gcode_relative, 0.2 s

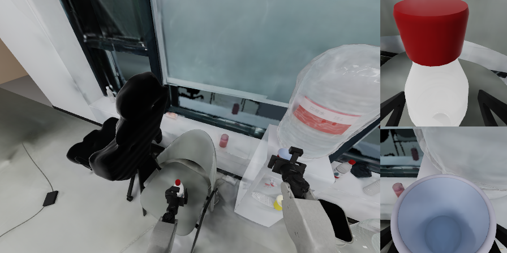R 555 -392 877, 83 -38 -42, -41 -91 1, 88. L 556 130 557, 92 -19 -34, -20 -98 1, 89. Base. Camera 160 61 1477, 73 0 -69, -1 -100 0

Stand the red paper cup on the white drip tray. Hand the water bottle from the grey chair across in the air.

T1 G91 G1 X0.0 Y0.0 Z0.0 A0.0 B0.0 C0.0 S61.1
T2 G91 G1 X0.0 Y0.0 Z0.0 A0.0 B0.0 C0.0 S49.8
